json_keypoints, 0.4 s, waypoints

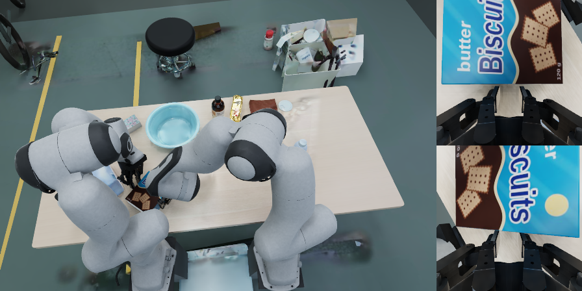R 204 210 38, -25 43 -87, 71 -52 -47, 28. L 303 352 38, -45 -6 -89, -76 56 34, 28. Camera -154 -32 1176, 49 0 -87, -4 -100 -2
{"right": {"points": [234.4, 158.4, 141.4, 187.4, 222.9, 48.7, 221.2, 198.0, 26.4]}, "left": {"points": [357.1, 359.8, 145.1, 285.1, 365.5, 46.2, 321.7, 338.5, 29.8]}}

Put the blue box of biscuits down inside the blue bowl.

{"right": {"points": [239.7, 164.9, 141.8, 192.9, 229.6, 49.1, 226.8, 204.6, 26.8]}, "left": {"points": [353.8, 353.2, 143.7, 281.9, 359.5, 44.8, 318.6, 332.5, 28.3]}}
